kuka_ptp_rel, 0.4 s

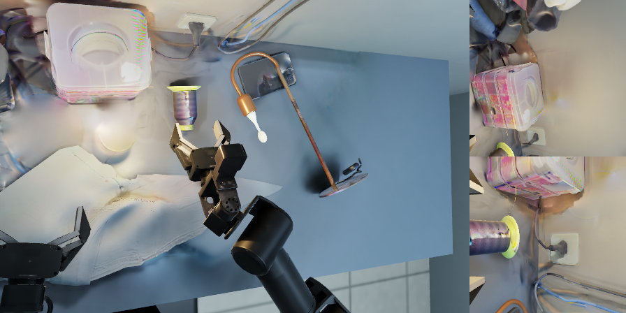R joints 14 -16 32 -125 -22 35 -38, 384 -61 104, 86 9 -50, 10 -99 0, 84. L joints 68 11 7 -148 7 1 -2, 254 228 217, 95 -14 -27, -15 -99 -3, 107. Camera 299 198 852, 2 -42 -91, -1 -91 42

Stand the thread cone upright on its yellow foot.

R: PTP_REL {A1 -2.96, A2 1.16, A3 0.46, A4 9.67, A5 1.27, A6 -6.40, A7 2.89}
R: GRIP(78.4)
